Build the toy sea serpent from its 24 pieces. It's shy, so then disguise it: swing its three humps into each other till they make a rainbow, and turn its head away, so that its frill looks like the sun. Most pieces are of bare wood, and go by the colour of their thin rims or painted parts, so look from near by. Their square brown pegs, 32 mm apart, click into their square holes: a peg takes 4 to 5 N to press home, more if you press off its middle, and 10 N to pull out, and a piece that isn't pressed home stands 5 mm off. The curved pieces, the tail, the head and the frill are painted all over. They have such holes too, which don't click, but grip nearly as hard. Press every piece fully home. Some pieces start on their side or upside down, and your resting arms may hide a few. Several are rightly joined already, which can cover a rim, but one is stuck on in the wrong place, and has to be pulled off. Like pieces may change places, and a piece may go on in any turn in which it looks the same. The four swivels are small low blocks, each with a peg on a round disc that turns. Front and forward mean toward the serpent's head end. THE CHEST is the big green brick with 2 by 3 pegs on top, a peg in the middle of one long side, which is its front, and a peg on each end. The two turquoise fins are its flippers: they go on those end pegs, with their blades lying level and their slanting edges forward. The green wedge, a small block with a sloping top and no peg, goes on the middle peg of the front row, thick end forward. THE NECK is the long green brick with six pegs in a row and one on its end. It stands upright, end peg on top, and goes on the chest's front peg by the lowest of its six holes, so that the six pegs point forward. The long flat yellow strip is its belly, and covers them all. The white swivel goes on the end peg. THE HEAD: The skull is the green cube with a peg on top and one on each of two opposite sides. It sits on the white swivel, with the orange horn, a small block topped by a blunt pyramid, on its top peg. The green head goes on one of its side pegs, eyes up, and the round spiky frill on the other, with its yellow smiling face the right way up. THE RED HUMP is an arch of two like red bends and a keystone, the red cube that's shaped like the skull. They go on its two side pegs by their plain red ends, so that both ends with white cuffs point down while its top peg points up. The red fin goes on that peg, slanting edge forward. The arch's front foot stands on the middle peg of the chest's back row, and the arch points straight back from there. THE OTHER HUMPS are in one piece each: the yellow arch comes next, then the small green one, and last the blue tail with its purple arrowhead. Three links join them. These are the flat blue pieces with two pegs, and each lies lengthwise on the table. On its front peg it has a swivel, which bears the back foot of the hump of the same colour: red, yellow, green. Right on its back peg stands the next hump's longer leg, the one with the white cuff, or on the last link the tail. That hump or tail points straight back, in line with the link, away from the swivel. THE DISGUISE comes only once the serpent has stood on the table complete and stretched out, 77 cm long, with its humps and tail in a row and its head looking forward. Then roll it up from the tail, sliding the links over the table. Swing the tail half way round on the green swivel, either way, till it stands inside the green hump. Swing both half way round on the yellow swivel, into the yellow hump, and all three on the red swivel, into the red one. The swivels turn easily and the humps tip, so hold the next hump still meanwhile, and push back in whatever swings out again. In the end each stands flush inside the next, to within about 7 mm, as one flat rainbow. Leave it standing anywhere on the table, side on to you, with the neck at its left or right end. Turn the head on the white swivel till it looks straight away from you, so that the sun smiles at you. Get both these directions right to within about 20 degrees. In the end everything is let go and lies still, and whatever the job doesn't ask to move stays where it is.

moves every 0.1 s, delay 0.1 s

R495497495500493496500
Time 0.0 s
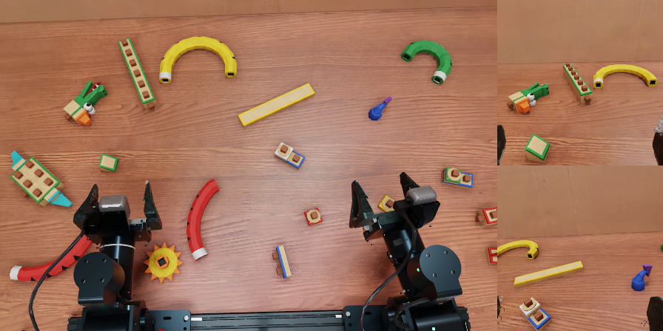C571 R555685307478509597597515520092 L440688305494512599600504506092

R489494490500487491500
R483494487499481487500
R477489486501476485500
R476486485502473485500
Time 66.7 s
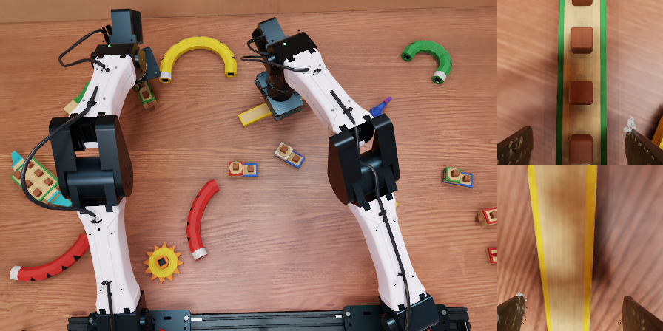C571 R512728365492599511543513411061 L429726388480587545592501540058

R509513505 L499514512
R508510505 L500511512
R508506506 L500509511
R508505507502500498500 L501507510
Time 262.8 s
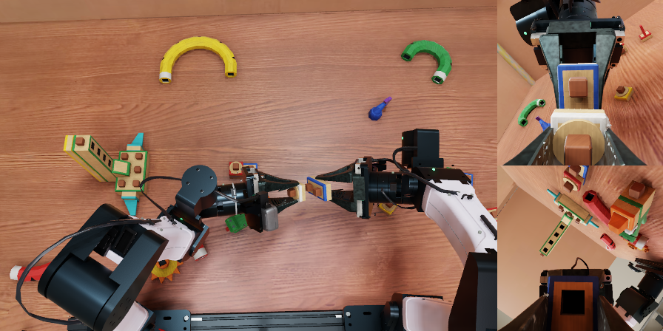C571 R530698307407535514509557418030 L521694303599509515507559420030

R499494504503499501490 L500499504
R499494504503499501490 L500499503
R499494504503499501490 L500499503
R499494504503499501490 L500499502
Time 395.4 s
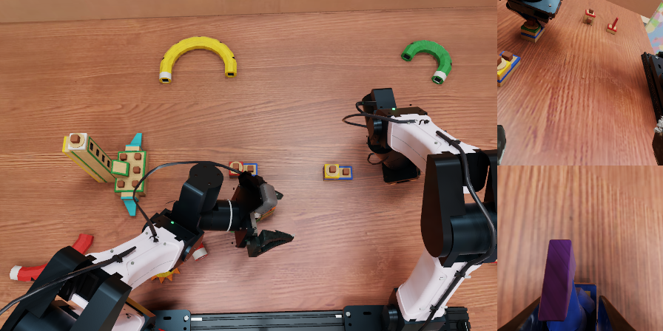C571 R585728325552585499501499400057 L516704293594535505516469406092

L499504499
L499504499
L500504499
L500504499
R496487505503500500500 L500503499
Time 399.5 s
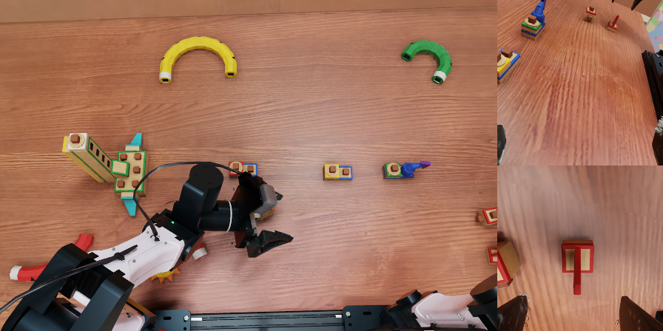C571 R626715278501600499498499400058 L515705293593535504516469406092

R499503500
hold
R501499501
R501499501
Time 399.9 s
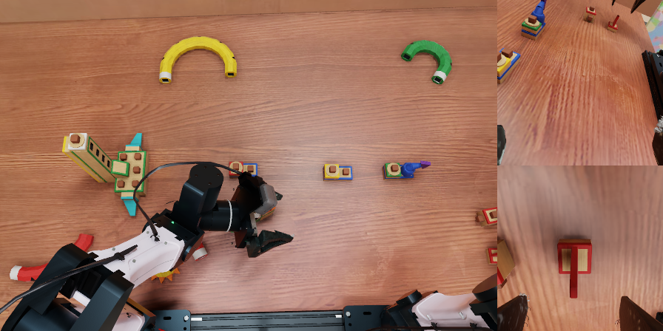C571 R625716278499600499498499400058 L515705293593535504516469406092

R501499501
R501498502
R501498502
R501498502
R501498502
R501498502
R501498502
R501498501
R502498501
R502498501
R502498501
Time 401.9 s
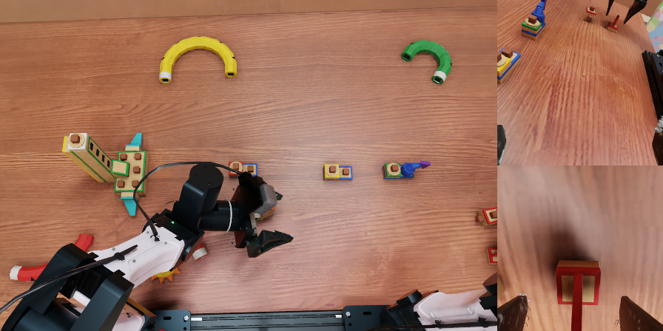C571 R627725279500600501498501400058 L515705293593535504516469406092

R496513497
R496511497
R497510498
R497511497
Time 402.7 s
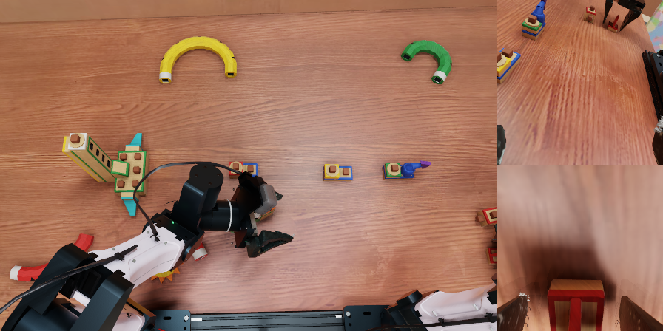C571 R627731278500600501498501400058 L515705293593535504516469406092

R497505498
R497503498
R497503498
R497503498
R497503498
R497503498
R497503498
R498502498
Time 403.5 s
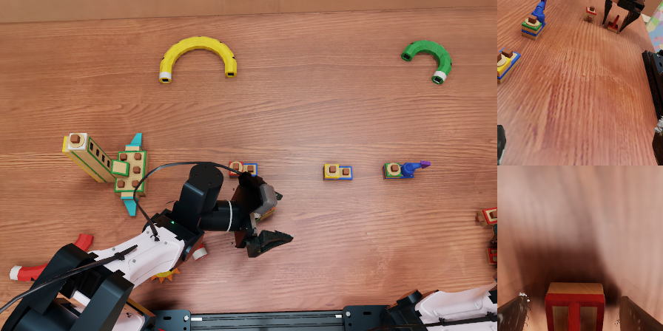C571 R626732278500600500498500400058 L515705293593535504516469406092

hold
hold
hold
R500500499500500500460
R500500500500500500460
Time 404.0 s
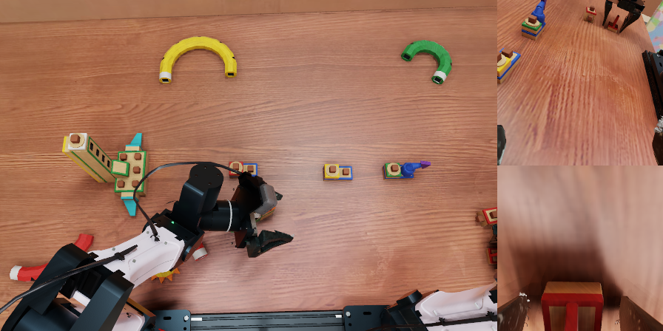C571 R626732278499600500498500400039 L515705293593535504516469406092

R499500500500500500462
R499500500500500500471
R500500500500500500471
R500500500500500500471
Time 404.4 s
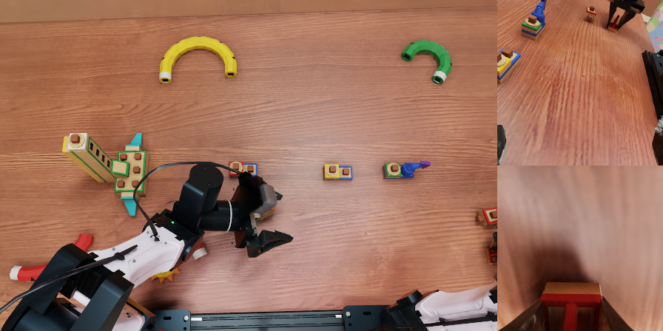C571 R626732278499600500498500400030 L515705293593535504516469406092

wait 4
R509477505502500496490
R518455510504500492490
R519439520505498490490
R521429530507496488490
R513442539505493492490
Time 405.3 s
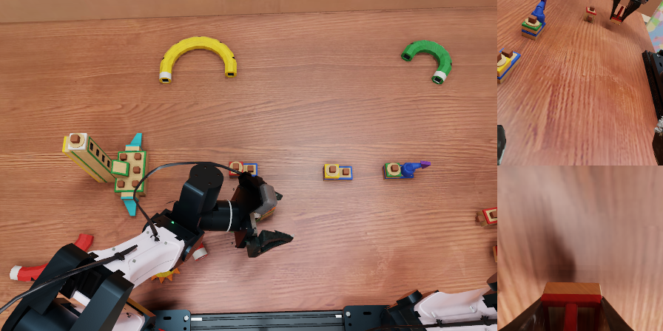C571 R627723279499600500499500400030 L515705293593535504516469406092

R507457545503490496490
R505470540502491497490
R504482540502491498490
R501487539502491499490
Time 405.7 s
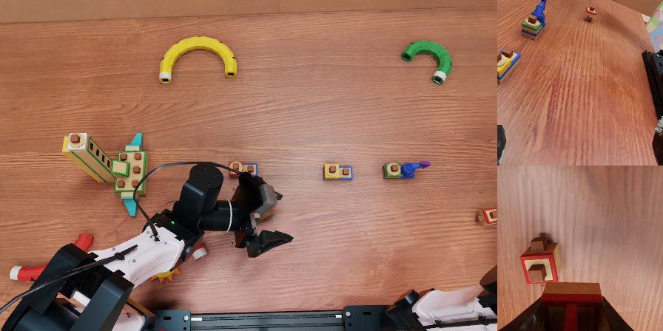C571 R628712290502600502509502400030 L515705293593535504516469406092

R501488537502492499490
R500496524502495499490
R500502512501498499490
R498506505
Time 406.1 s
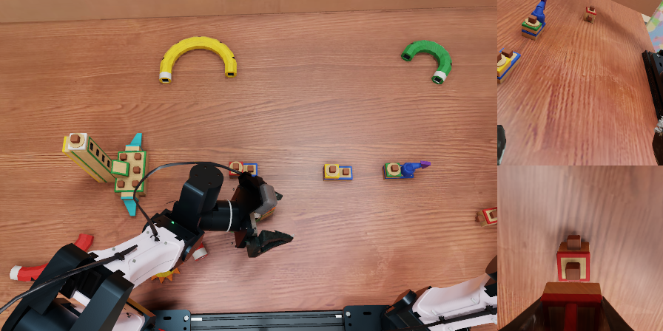C571 R627712298500600501517501401030 L515705293593535504516469406092

R497509504500500500490
R494510501
R494510501499500502490
R494508501
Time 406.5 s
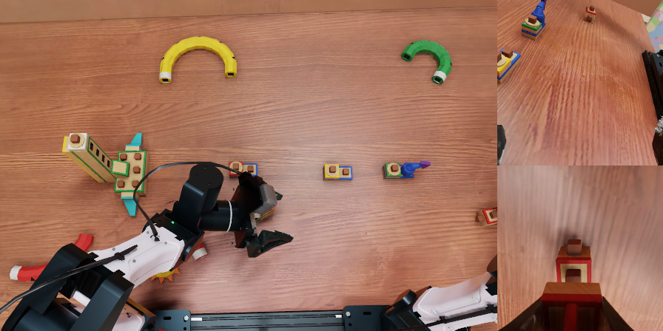C571 R627714298500600502517501401030 L515705293593535504516469406092

R495508501499499501490
R494508501
R495506502
R496503502
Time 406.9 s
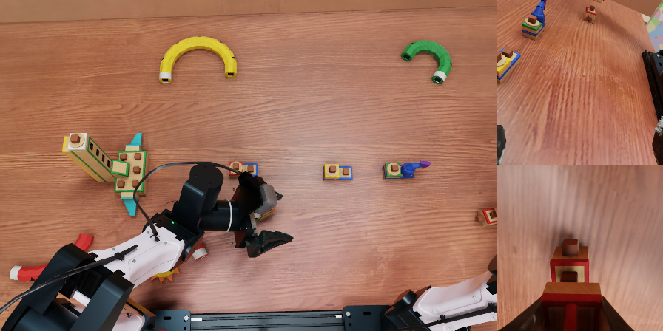C571 R626717297499600501517501401030 L515705293593535504516469406092

R497501503
R497501504
R497501504
R497501503
R497500503
R497500503
R497500504
R497500503
R497500503
R497500503
R497500503
R497500503
R498500503
R499500502
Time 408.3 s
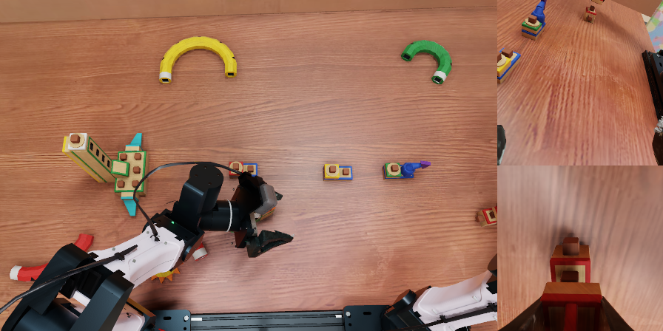C571 R626718297499600501517501402030 L515705293593535504516469406092

hold
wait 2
R500503501
R500506502499500501490
R500508501
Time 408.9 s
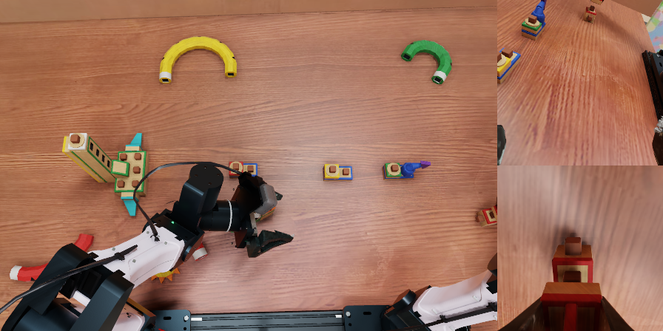C571 R626718298499600501517501402031 L515705293593535504516469406092

R499509501
R500505501
R499502500
hold
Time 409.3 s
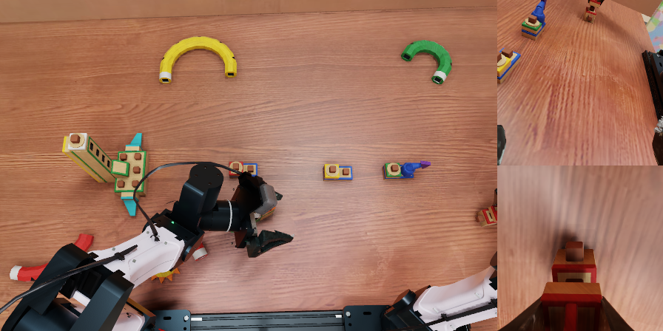C571 R626720298498600500517500402031 L515705293593535504516469406092

hold
hold
R500501499
R501502498500501501490
R501502498
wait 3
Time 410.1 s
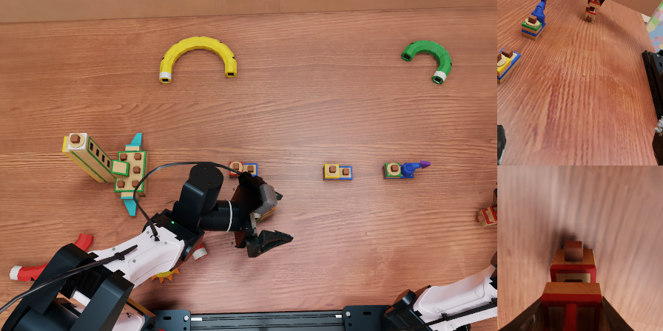C571 R625721298498600499517500402031 L515705293593535504516469406092

hold
R501500500
R502501500
R502502500
R502502500
R501502499499500500490
R500503498
R500504498
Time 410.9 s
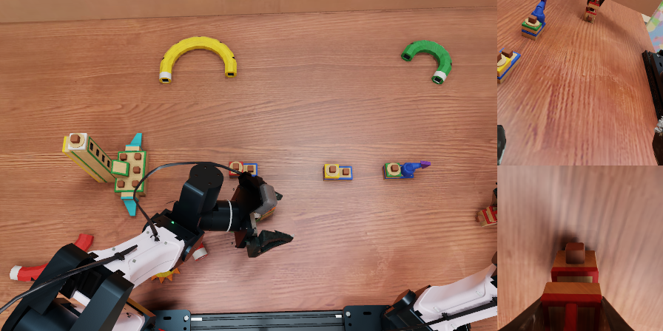C571 R625722298497600499517500402031 L515705293593535504516469406092

R500504498499500501490
R500503498
hold
hold
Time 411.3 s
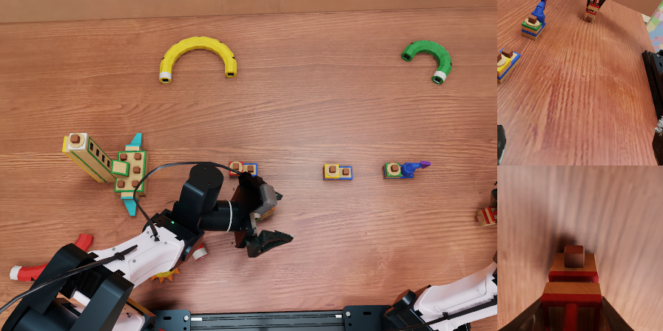C571 R625723298496600499517499402031 L515705293593535504516469406092

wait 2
R500502499500500498490
R499504498501500497490
R498507497
R497506496499500499490
R495508495498500501490
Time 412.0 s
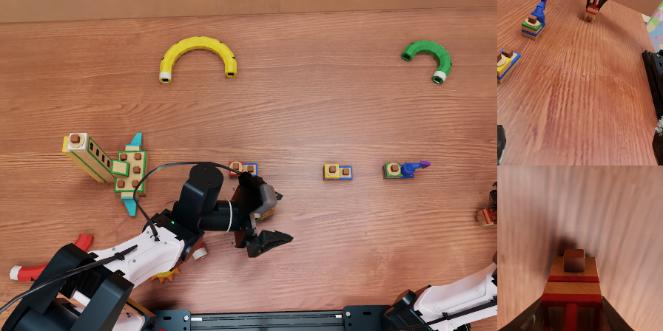C571 R625724298497600500517500401031 L515705293593535504516469406092

R494511494497500501490
R494511493497500502490
R494511493497500502490
R494511493497500502490
R494511493497500502490
R494511494497500502490
R497506496498500500490
R499501499500500499490
R499502499
R499502499
R499502498
R499502498
R499502498
R499502498
R499502499
R499502498
R499502498
R499502498
R499502498
R499502499
R499502499
R500501499
R500500500
R503486503502500498490
R507472505503500496490
R511459509505500494490
R518446515509500490490
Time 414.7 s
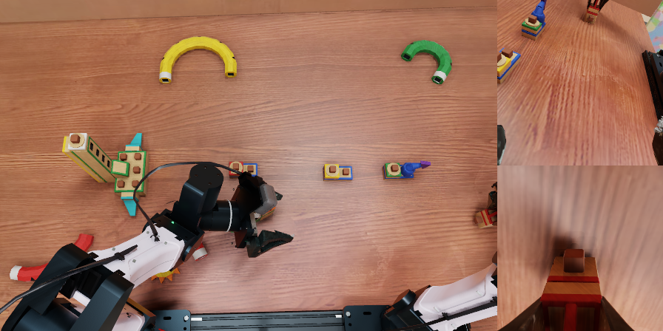C571 R624723297496600498517499402031 L515705293593535504516469406092

R505452510508493491490
R487465500504486495490
R482479497502486498490
R477488497501481498490
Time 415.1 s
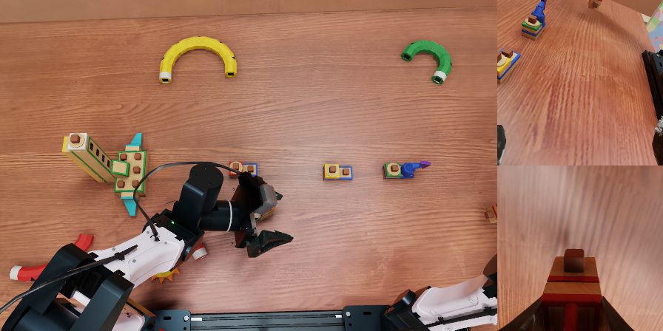C571 R624713298499600502522502402031 L515705293593535504516469406092

R472492497501477498490
R468491497501473498490
R469490498502472497490
R469491497502471497490
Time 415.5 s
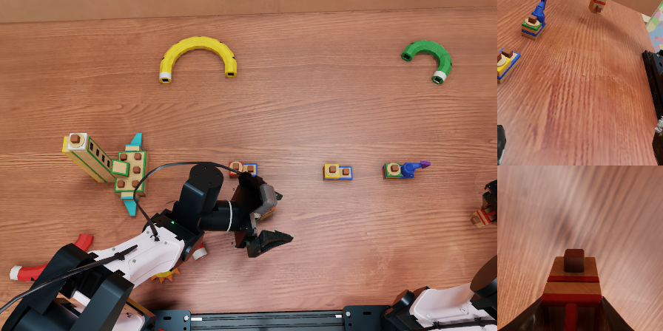C571 R616713296498600501541501409031 L515705293593535504516469406092

R469493496502471497490
R469493497502471497490
R469493497502471497490
R469493496502471497490
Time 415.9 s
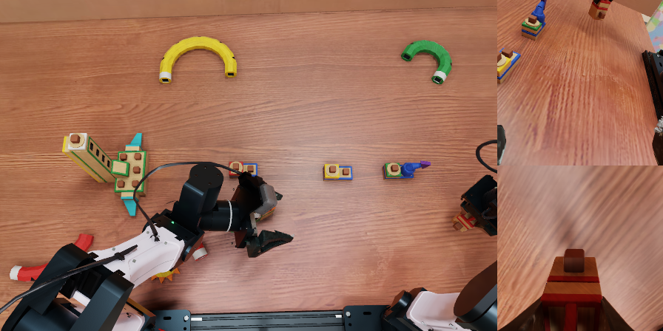C571 R604713294498600500566501425031 L515705293593535504516469406092

R470494496502472498490
R470494495501472498490
R469495495501472498490
R469495495502472498490
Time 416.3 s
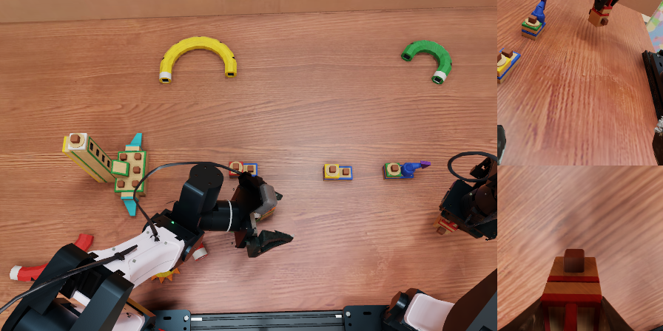C571 R596713293498600500582501443031 L515705293593535504516469406092

R470495495502472498490
R470495494502472498490
R470495494502472498490
R470496494502473498490
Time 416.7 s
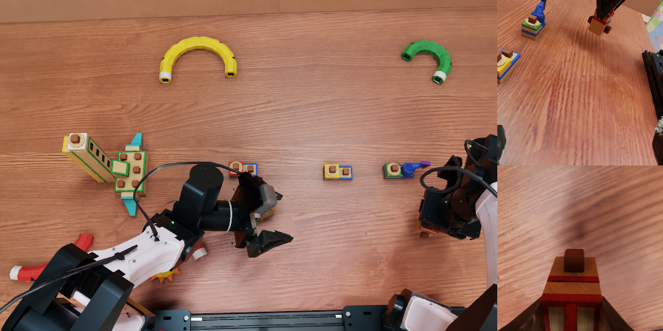C571 R584712291499600500596501471031 L515705293593535504516469406092

R470496494502473498490
R470496494501473498490
R470496494501473499490
R471497494502474499490
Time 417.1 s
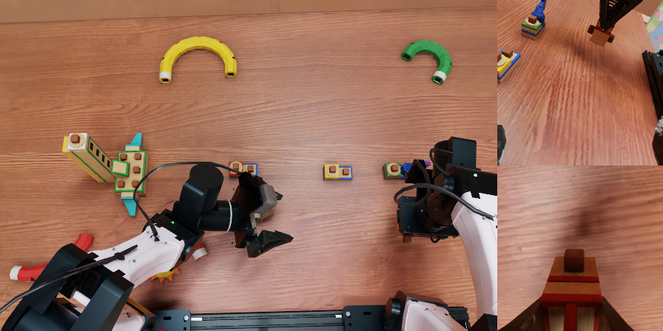C571 R574712289499600500600501499031 L515705293593535504516469406092

R471497493502474499490
R471496492502474499490
R471496493502474499490
R471496493502474499490
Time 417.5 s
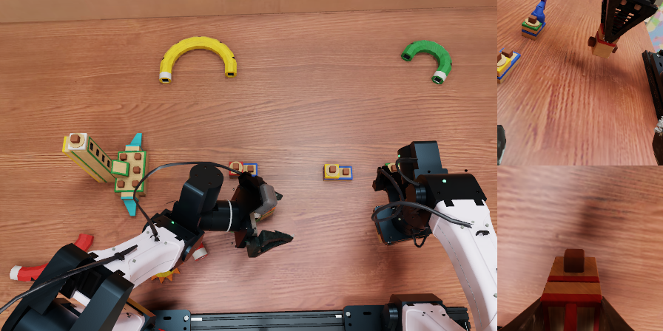C571 R565712288499600499597501523031 L515705293593535504516469406092

R471496493502475499490
R470495495503475500490
R470494496503475500490
R474503495502477500490
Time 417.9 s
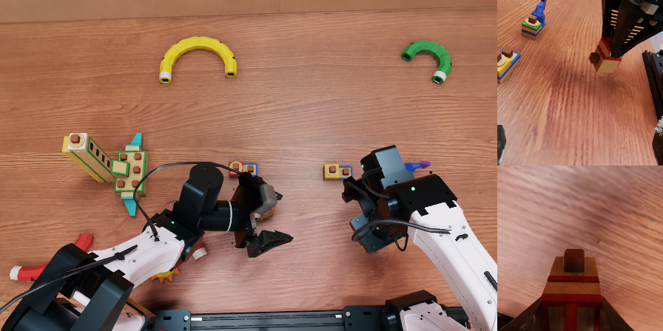C571 R554712285499600499586501551031 L515705293593535504516469406092

R479510495500481499490
R484516494499484499490
R491512494499489499490
R496511496500493499490
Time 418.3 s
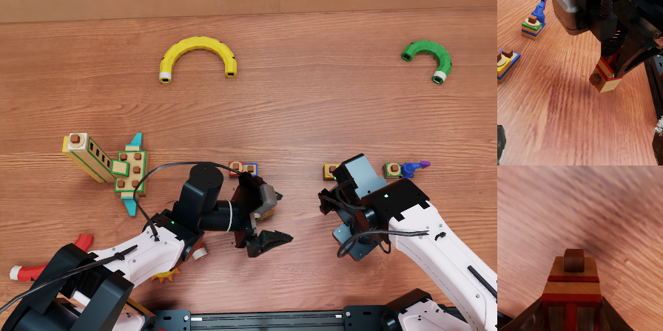C571 R549716284500600497577501564031 L515705293593535504516469406092

R498510499501496500490
R499512498500496499490
R499510498500497499490
R499509499501497500490
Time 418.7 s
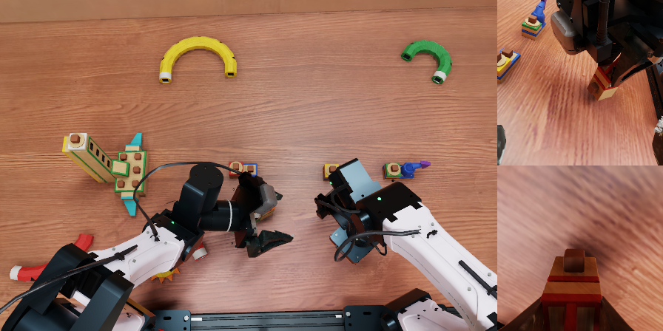C571 R548720284501600497576501565031 L515705293593535504516469406092

R499508499501497500490
R499508499501497500490
R499508499501497500490
R499505499501497500490
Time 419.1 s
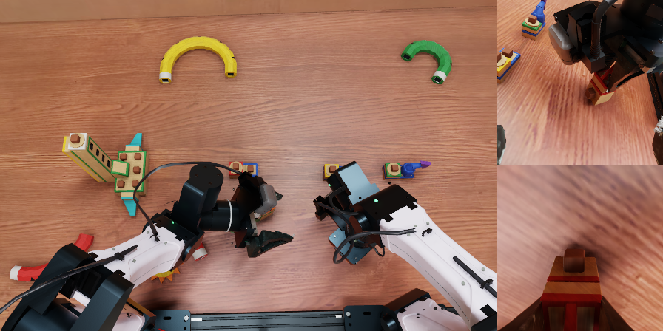C571 R548722284500600498576501565031 L515705293593535504516469406092

R499502499500497499490
R498500500501497500490
R498500500501497500490
R498499501501497500490
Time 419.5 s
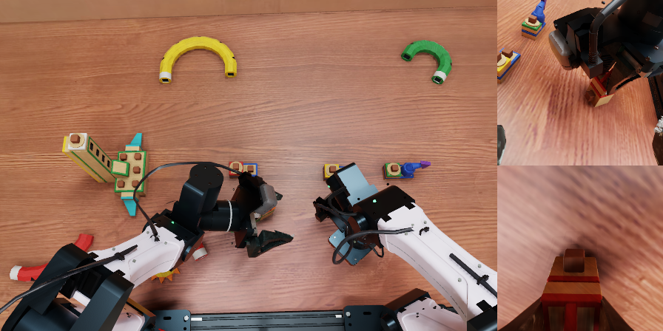C571 R549724283501600497576502565031 L515705293593535504516469406092

R498499501501497500490
R498499501502497500490
R498498501502497500490
R498498501502497500490
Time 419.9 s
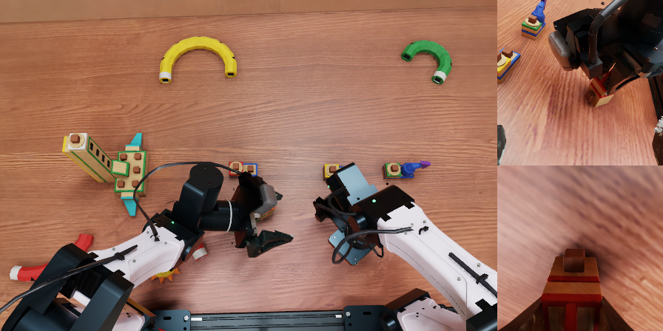C571 R549724283501600496576502565031 L515705293593535504516469406092

R498498501502497500490
R498498501502497500490
R498498501502497500490
R498498501502497500490
R499498501
R499499502
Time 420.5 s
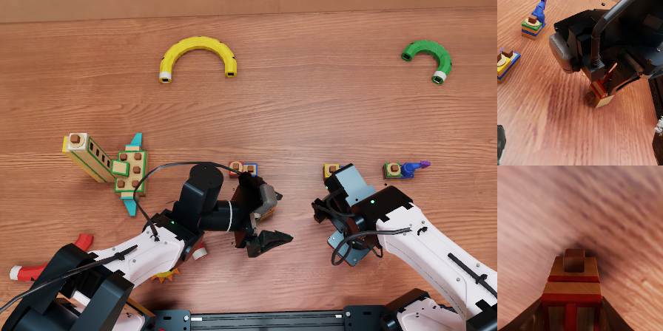C571 R548724283501600497575501566031 L515705293593535504516469406092

R500499502
R500498501
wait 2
R500499501501500501532
R500498501501500501532
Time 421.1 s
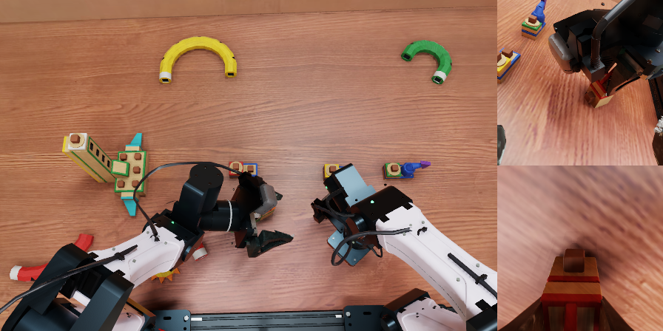C571 R548724283501600497574501567033 L515705293593535504516469406092

R500499500501500500526
hold
hold
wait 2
R497486506503501502500 L491496500501499505460
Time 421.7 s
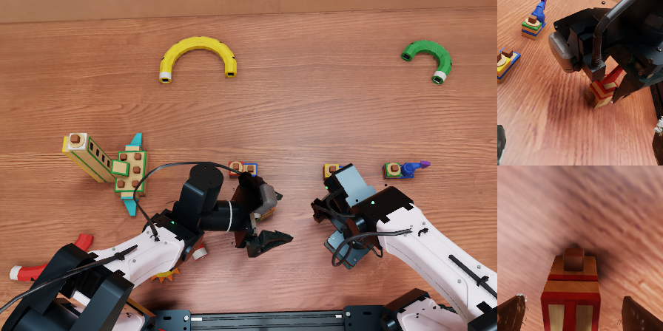C571 R548723283501600498574500567061 L515705293593535504516469406092

R494473511505501503500 L483492500502499510460
R491465517507500504500 L482482506507499510482
R490456519508501505500 L478475511513499511500
R493452513505501503500 L471481508512499515500
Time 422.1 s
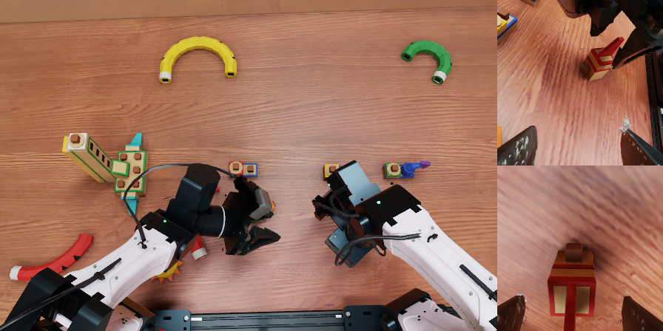C571 R547717284500600501574500567061 L509707289587548501522462410052

R495463510504500503500 L478485508512500510500
R494463511505501503500 L479485510513501510500
R497459507503501502500 L474489506509501514500
R496461508504501502500 L477489506509500512500
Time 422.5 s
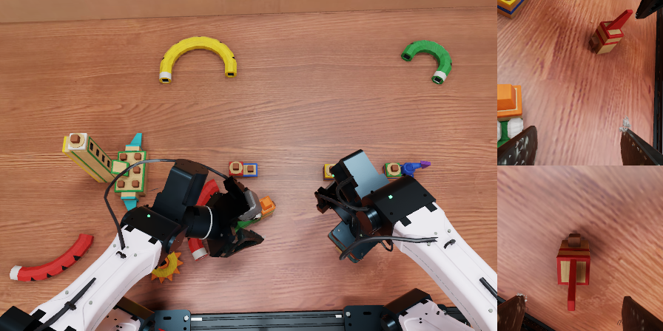C571 R547705284500600501574500567061 L499706286577564500529466411052

R498481505501501501500 L474487508511501514500
R502502497496501498500 L468490504509500517500
R502505497495501498500 L462491503509500520500
R502505497496501498500 L460491504509500521500
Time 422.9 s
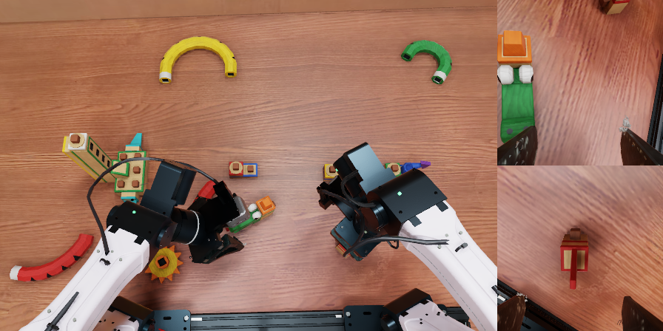C571 R547701285499600502574499567061 L490706284566575500534470411052

R502504498497501499500 L458492503508500523500
R502503497497501499500 L457493503508500524500
R502503497497501499500 L456493503507500524500
R502502498497501499500 L455494502506500524500
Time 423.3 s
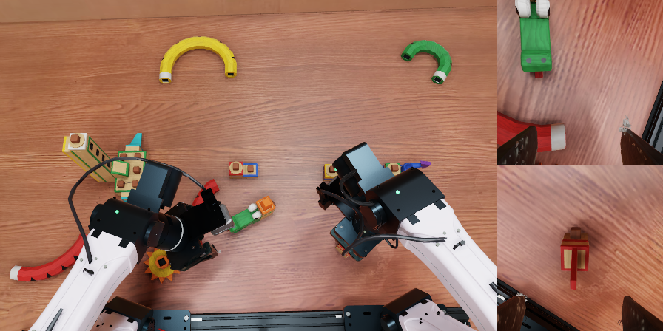C571 R547702285500600501574499567061 L477706281546589500541479411052

R501502498 L454494501505500525500
R501502498 L453494500505500525500
R501502498 L452494499505500526500
R501502498 L453495499504500525500
